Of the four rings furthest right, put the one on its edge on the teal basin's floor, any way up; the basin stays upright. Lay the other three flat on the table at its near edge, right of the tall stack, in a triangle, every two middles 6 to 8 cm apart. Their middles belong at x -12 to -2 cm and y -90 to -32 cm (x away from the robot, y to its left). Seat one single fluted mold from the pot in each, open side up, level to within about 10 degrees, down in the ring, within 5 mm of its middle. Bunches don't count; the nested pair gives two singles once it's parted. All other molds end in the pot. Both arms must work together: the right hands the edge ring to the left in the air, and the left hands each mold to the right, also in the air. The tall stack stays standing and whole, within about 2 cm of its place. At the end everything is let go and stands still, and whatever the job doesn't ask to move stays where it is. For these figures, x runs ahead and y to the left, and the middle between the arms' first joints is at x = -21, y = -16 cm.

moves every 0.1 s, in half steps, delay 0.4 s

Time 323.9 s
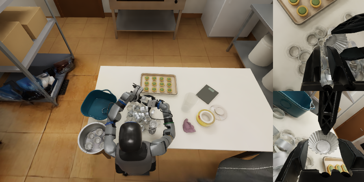C556 R505740394414518548525433570051e550744328 L501740397542577548576499435011e459707344

R555534483486514508490 L482466463499506480500
R549522481488512509490 L489472468499506482500
R547508475489514511490 L494476469500508477540
R553512465487516512490 L489478474499508473540
R565516458483520515490 L479476475500508469534
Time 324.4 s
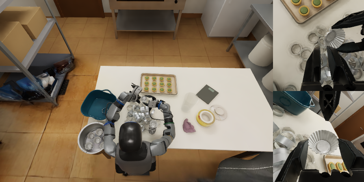C556 R508744394415518550527435571051e551744327 L498737395542576549577498436011e455708344

R543504474490514511490 L492480479500508477515
R542504470490514511490 L492480479500508475505
R548512462487516512490 L488478478500506471500
R559518451481520515490 L477476477501506467500
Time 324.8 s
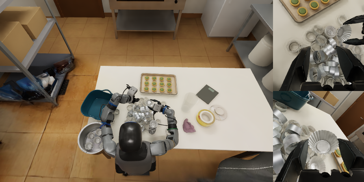C556 R516748389418519555536443574051e555747319 L495734392551572548576490435044e447712344

R557514450483522515490 L481470474503508464500
R556514446483522515490 L479468475503508464500
R553514444483520513490 L479468475501508467500
R551514443483520513490 L465470470505506472500
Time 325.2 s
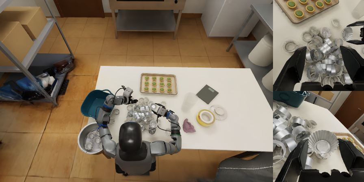C556 R526751381423519561548454574051e558748308 L490732388562563546572478434058e439717342

R548516439481522513490 L453472463506502476500
R538512448485518512490 L458476466506502482500
R532508456488516509490 L457476462508502490500
R530508459488514509490 L446484461510498497500
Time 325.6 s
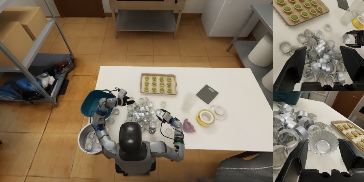C556 R535755371430520569561467572051e560748295 L485728385574550545565466432058e431722337

R531512454486516508490 L432490456509494504500
R521508470491510506490 L460490467506498500500e462486452
R517508473493508504490 L460488467506498500500e465482447
R521512470491510505490 L451492465506496500500
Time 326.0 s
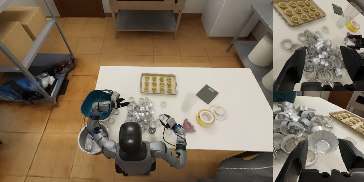C556 R541757363435522573569477568051e560747285 L478726380577543547563463431058e424725332

R525514462487512506490 L437494459507496502500
R517508473491508505490 L458486474509498502500
R516508475493508504490 L454484475511496503500
R517512473491508505490 L442488470509494504500e481492439
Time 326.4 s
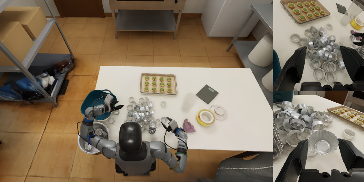C556 R545758358440523576575484564051e558745279 L466725374573544552567468433058e415723321

R520514468489510505490 L424492463510488508500e481496430
R515510477493506504490 L452480476514494505500
R515510477493506504490 L454474475516494504500
R517510477492506502490 L442482470512494505500
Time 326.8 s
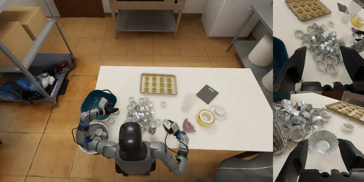C556 R547760354443525578578488561051e557744275 L457725368571544555569471434058e412723312

R522512473490510503490 L424494464508488508500
R517510479492508502490 L444490478508490508500e495500460
R515510479493506504490 L445492473507492511500e496492455
R515510479492506502490 L443492466507496511500
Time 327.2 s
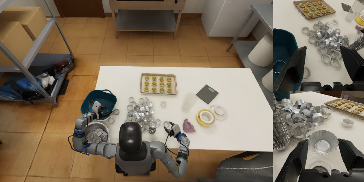C556 R549760351444526579580492559051e556743273 L447724363568542560572476435058e409723304

R517512479492506502490 L442490468507494512500
R517512479492506502490e491500488 L455500464497498521500
R518510481492506502490 L469512463488502526500
R516512481492506500490 L480514470487504522500
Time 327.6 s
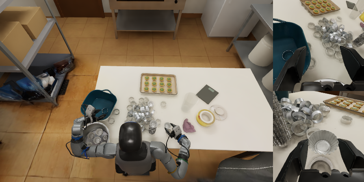C556 R550761348446527580582495557051e555742271 L437724357564544563576479438058e409725297

R516512481492506500490 L486510477489504520500
R515514479492506500490 L488512478489504520500
R515514479492506502490 L490514478487504520500e503470479
R516512481492506502490 L491512482490504515500e503472479
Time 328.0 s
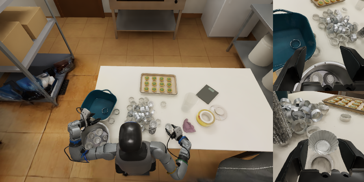C556 R552761347447527580583497556051e554742270 L429726351559552562578485439058e409723291

R514510484494506502490 L496504486493504512500
R512508484494506500490 L500496494500504506500
R509508487494504500490 L498502492495502505500
R509506487496504499490 L495506491494502508500
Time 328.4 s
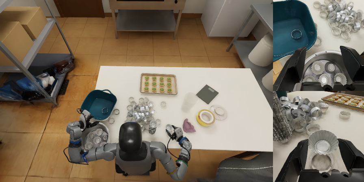C556 R553762345448528581584498555051e554742269 L427729347553563556578488439058e409720288

R507506488 L495510489492502508500
R508506490 L495510489492502510500e503478487
R504504493 L495508491492502508500e505476486
R503502495 L501500496
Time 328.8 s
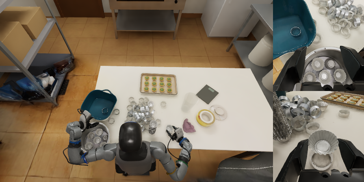C556 R553763345449528581584499554051e553742269 L427729345552566554577490437058e409718287

R503502497 L502492501
hold
hold
hold
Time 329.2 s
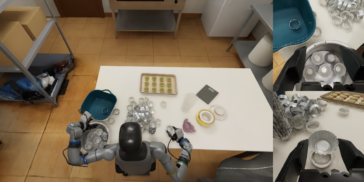C556 R554763344449530581585500553051e553741268 L426731343549571550577491437058e410716285

hold
hold
hold
R500512500498500499490 L498504499499506504500
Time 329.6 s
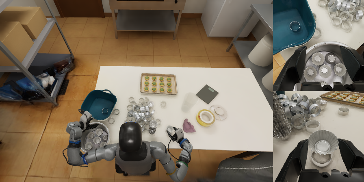C556 R554763343450530581585500553051e553741268 L426730343549571550577492436058e410715285

R499522498 L497508495499512511500
R499540498495498497490 L492516492499522519500
R497552497493498496490 L487522489498528525500
R497544497493498496490 L484524488498534530500
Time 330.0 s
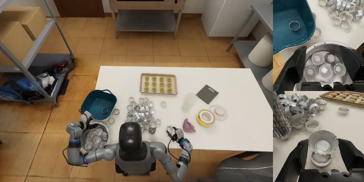C556 R554763343450530581585500552051e553742268 L426730343550571549576491436058e410715285

R495532495495498497490 L484524486498534530500e504478493
R495516497 L484524486498534530500e506476492
R496508499 L487516489501538529500
R496500499 L488510493506538529500
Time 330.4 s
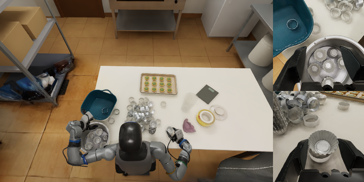C556 R555769343451532581585499552051e552744269 L425733342548577542567499426058e410714284

R496496499 L485518490500536531500
R496496499498498501514 L484520488500536531500
R496496499498498501512 L484518488500536531500
R496498501498498501508 L484518488500536531500
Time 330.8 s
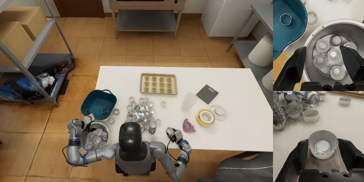C556 R555772343451533581585499552051e552744269 L422738339542586530549506413058e411711284

L484518488500536529500
L484518488500536529500
L484520486500536529500
R500484494 L483522484498536532500e506480492
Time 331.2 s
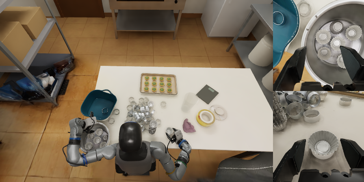C556 R555771343451534580585499552062e552744269 L420741337532593519526511404058e411709284

R505470488 L484522486498534532500e508478492
R510458485 L485516490500536531500
R511454487 L484512494504536530500
R506470492 L482518488500534529500
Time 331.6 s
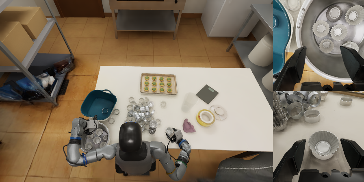C556 R554771343450534580585500553062e552743269 L418745335519597513502512401058e411708284

R503484497 L481522484498534530500
R502496499 L481524484498534530500e508480492
L481524484496534530500e510478491
L480530495500526523500
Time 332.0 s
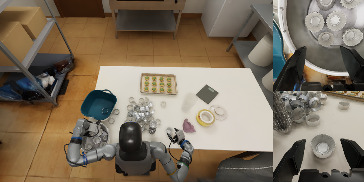C556 R556765340450534580585500553062e553740267 L415749333504599509477510403058e412705283

L482534509504516515500
L480542503501508510500
L482538501498504507500
L483530498
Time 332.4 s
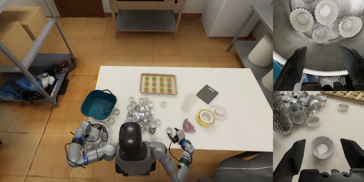C556 R556764340450534580585500553062e553739266 L413753331489599507457502410058e413703282

L485524500
L485518500
L487516499
L487514497
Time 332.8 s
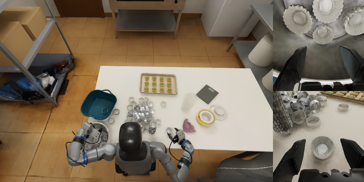C556 R556763340450534580585500553062e553739266 L411759332485598509450501414058e413703284

L489512497
L489512499
L489512499
L489508497
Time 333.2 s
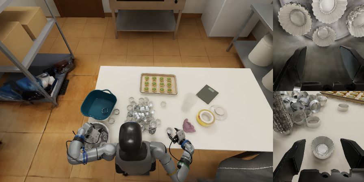C556 R556764340450534580585500553062e553739266 L410763333485598509449500414058e412704286

L491502496
L493500496
L493500496
L493500496
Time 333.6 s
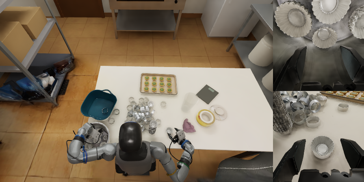C556 R556764340450534580585500553062e553739266 L409765333485598509449500414058e412704287

L493500496
L495500495
L495500497
hold
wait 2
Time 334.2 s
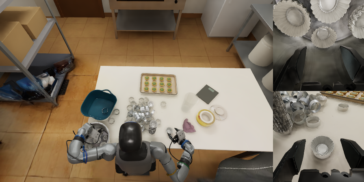C556 R556764340450534580585500553062e553739266 L408766333484598509450500413058e412704287

R490502509497494497500 L500508500
R482502519495488495500 L500516500
R466506534491480490500 L500524500
R457510541489476489500 L502530499
R457510541487474489500 L502530499
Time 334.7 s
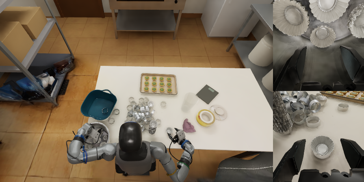C556 R556764340450534580585500553062e554739267 L408766333484598509451500413058e412704286

R460512538487476489500 L502528499
R463512533489478489500 L502520499
R467512530489480490500 L502514499
R470510527490482492500 L502506501
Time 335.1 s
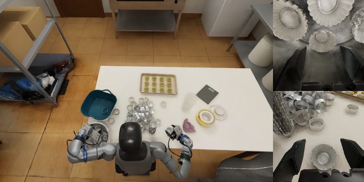C556 R551764346443541571577498563062e559738272 L408770333484598509451499413058e412704288

R474510526490484492500 L502504501
R479510522492486492500
R481510522492488492500
R482510519492490494500 L502500499500500500487
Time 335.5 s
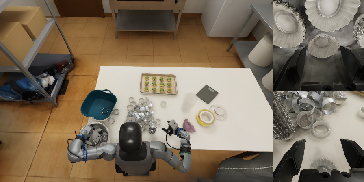C556 R545765352436549559567498574062e564737280 L408773332483598509451499413058e411705289

R484508517494490493500 L502500499500500500487
R488506516494490493500 L502500499500500500493
R489504513497492495500 L500500500500500500495
R490504511497494495500 L500500500500500500495
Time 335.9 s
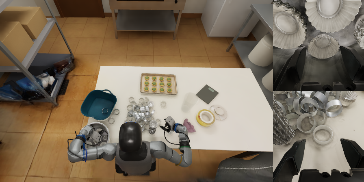C556 R541766356433554551560499580062e566737287 L408773333484598509451500413056e411705289

R492504510497494497500 L500500500500502500495
R491502513499494496500 L502494499500502500505
R492502515498492494500 L502486499
R494502510498494494500 L502472501
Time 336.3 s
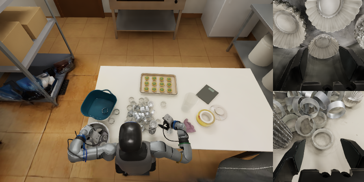C556 R538767359432558546556500583062e567736292 L408773333483598509451500413052e411705289

R498502507 L502466501
L505468503
R500498506 L506474500
R500496506 L505480503
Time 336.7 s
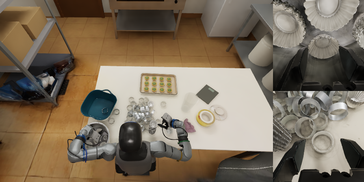C556 R537767360432559542553501585062e568736295 L408772332483598509450499413052e412705288

R500496506 L504482501
R501498504 L504484501
L502484501
L504486501
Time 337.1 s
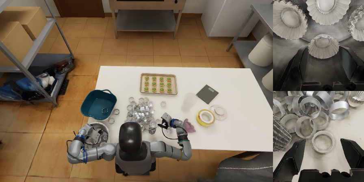C556 R537768360432560541553501585062e568736296 L408767332483598509450499413052e412704286

L502486501
L502486501
L503490503
L503494503
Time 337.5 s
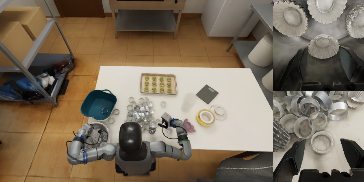C556 R537767361432561541552500585062e568736296 L408765332483598509450499413052e412704285

L501496504
L501498504
L501498502
L501498502
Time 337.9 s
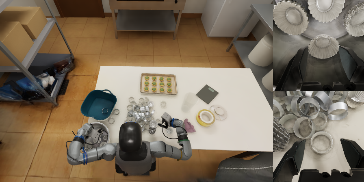C556 R537767361432561542552500585062e568736296 L409763332483598509450499413052e412703285

L501498502
hold
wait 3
R494516502 L505478497
R491532505 L511458493
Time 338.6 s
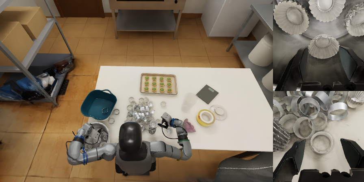C556 R537767361432560542552500585062e568736296 L409763332483598509450500413052e412703285

R489542505 L520436490501498498500
R489544505 L526428489500498494500
R490536503 L523440492502498493500
R494520502 L523462502505490486500
R498508501 L523478510507480480500e506482500
L524486519509470473500e507480502
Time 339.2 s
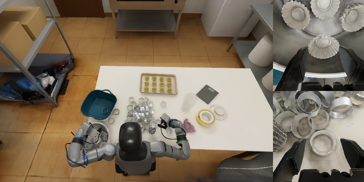C556 R535772361432560541552500586062e567738297 L410755331483598510452501412052e413703282

L523486523513468470500
R498500501501502502475 L522484527515468469500
R498500501501502502475 L518488522512466468500
R498500501501500502487 L518488522510466468500
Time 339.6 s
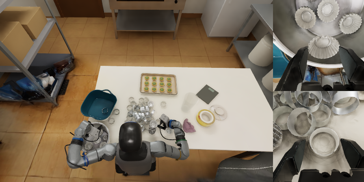C556 R534776361432561541552501586062e566740298 L414748331491599510459506409052e414701281

R498500499501500502491 L516488521510468466500
R499490498500500500491 L513486519508468467500
R499478498500500500491 L513486519507468465500e504490501
R500468500 L513486519505468465500e504490501
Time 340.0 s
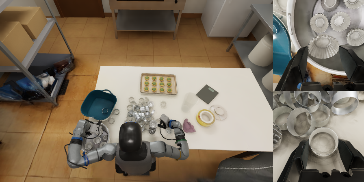C556 R534776362432561541552500585047e566740297 L418746335507598518480519404052e415700281

R499464502 L512482522507468465500
R500476500 L513478524510470466500
R500488500 L509482518506472467500
R500496500 L505490511502480477500
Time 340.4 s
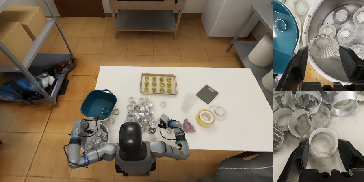C556 R534774361432561541552500585047e566740297 L421744338522594525503525403052e415700281

L503492510503482481500
L505494509504484482500
L505492509503484481500
L503494510502484483500
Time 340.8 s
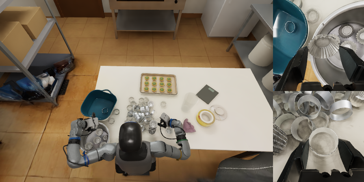C556 R534771362432560542552500585047e567738297 L423741342535588534524526407052e415699281

L501492510502484483500
L503494510502484483500
L502496506501490487500
L501498502500494494500
